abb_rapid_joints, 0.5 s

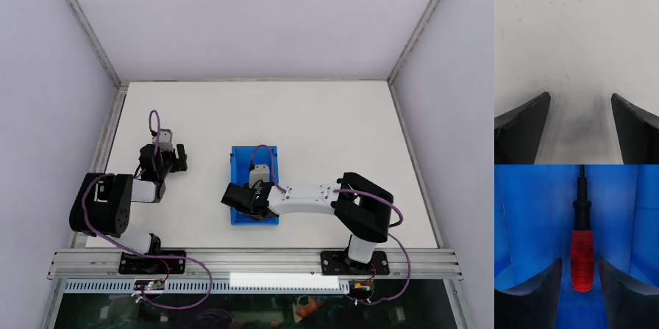R joints 69 102 61 -36 33 65, 179 -14 23, 58 0 -81, 1 -100 1, 35. L joints -3 89 21 44 4 -2, 367 273 29, 90 -11 -42, -9 -99 5, 59. Camera -178 4 939, 49 2 -87, 1 -100 -1
T_ROB_R: MoveAbsJ [69.4,101.7,60.9,-35.7,32.7,64.8], vmax, fine, tool0;
T_ROB_R: g_MoveTo 35.2;
T_ROB_L: MoveAbsJ [-3.3,89.3,20.7,43.9,3.6,-1.7], vmax, fine, tool0;
T_ROB_L: g_MoveTo 59.4;

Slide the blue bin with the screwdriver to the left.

T_ROB_R: MoveAbsJ [69.4,102.1,62.0,-36.1,33.0,64.2], vmax, fine, tool0;
T_ROB_R: g_MoveTo 35.9;
T_ROB_L: MoveAbsJ [-15.3,70.8,32.8,4.5,-6.8,-8.8], vmax, fine, tool0;
T_ROB_L: g_MoveTo 58.1;
